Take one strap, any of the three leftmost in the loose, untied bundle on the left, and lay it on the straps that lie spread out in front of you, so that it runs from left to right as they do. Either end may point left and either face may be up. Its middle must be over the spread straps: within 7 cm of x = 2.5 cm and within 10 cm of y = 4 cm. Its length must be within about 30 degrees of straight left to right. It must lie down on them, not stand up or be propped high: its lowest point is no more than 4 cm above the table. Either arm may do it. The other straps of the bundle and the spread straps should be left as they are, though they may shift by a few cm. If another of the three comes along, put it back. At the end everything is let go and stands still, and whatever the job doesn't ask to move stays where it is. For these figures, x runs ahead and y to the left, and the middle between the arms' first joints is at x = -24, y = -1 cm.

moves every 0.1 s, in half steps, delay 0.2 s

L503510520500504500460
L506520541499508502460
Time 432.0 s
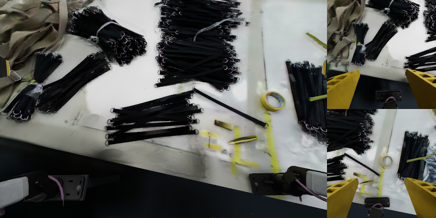C566 R614570307499590544600501500095 L393568301499588548600501499095

L509534566497514501460
L513542580497518501480
L512542577500518500490
L514540576502520501500
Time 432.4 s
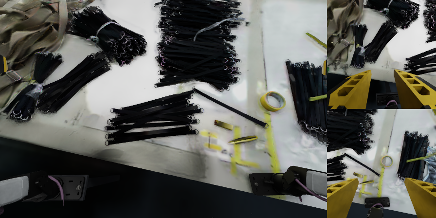C566 R614570307499590544600501500095 L393572309501589546600501495037

L518538577503522499500
L520540582503524499500
L516528559504518500500
L517522562506518500500
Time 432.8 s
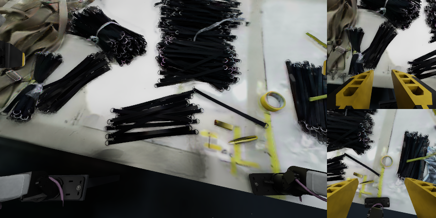C566 R614570307499590544600501500095 L394581321505590544599501487036

L518520565507520498500
L520534578505522498500
L517526562503518497500
L518524560505518498500
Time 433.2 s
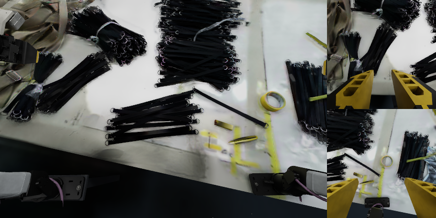C566 R614570307499590544600501500095 L395587330508590544598501480036

L520520565509520499500
L522530579509522499500
L519526558505518498500
L519530558505518498500
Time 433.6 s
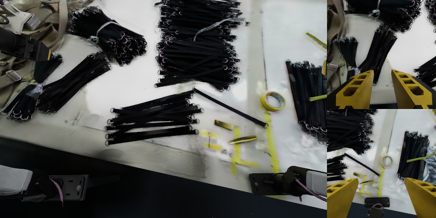C566 R614570307499590544600501500095 L396593339511590543596502473036

L518528560505520498500
L521534574507522498500
L519528556505518498500
L521536553503518497500
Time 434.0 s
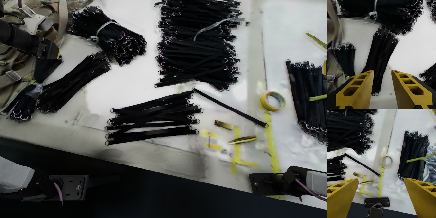C566 R614570307499590544600501500095 L397600348513590542594502467036

L521536557503518497500
L523544571505520498500
L521536551503516497500
L521542546501516496500
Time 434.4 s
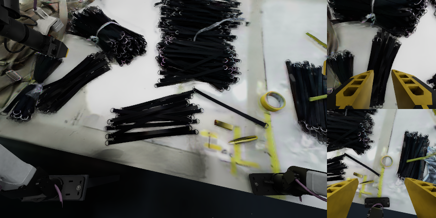C566 R614570307499590544600501500095 L398607357516589542592502461036

L521542551503516497500
L523550564505518498500
L522542545503514497500
L521548540501514496500
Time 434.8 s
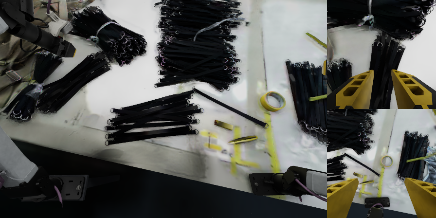C566 R614570307499590544600501500095 L399615365518589541590502456036

L521542540501512496500
L521544546503512497500
L520536531501512496500
L520534520500510496500
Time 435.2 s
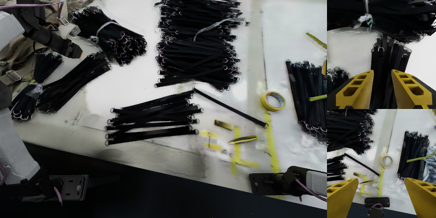C566 R614570307499590544600501500095 L400623371519589541588502453036

L518526520501508496500
L519524524503508497500
L518526520501508496500
L517524517501508496500
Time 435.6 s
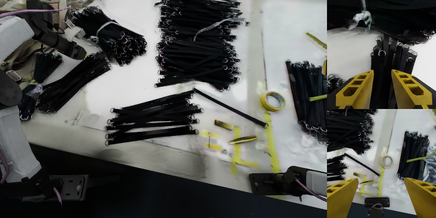C566 R614570307499590544600501500095 L401628374520590540587502451036

L517520513501506496500
L517518513501506496500
L518518513501506496500
L518522513500506496500
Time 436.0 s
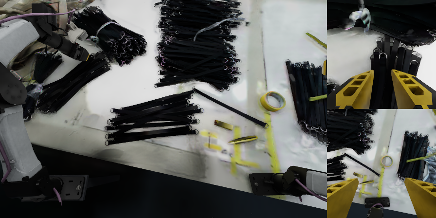C566 R614570307499590544600501500095 L401631375520589540587503451036

L518518509500506496500
L517512506500506496500
L516506504500506496500
L516504504500506496500
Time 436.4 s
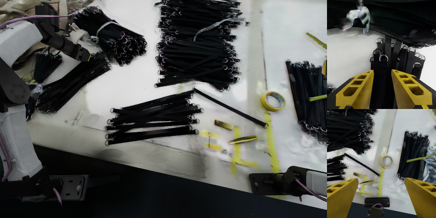C566 R614570307499590544600501500095 L401633377520589540587502450036

L516506504500506496500
L515506501500506496500
L513508499
L510506497
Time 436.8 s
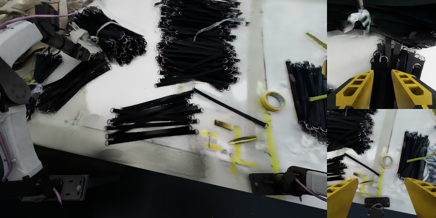C566 R614570307499590544600501500095 L402633377521589540586502449036

L505502498
hold
hold
hold
